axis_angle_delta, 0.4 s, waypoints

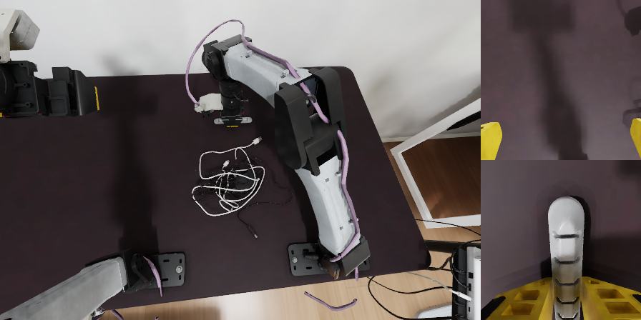R 420 -7 13, 0 -1 -100, 100 -2 0, 18. L 276 278 292, 44 1 -90, 2 -100 0, 94. Camera 58 8 553, 37 -6 -93, -7 -100 3

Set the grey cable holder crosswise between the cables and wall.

right position: -0.3 0.1 0.4; rotation: -0.06 0.83 0.55 0.8; gripper: 4.7
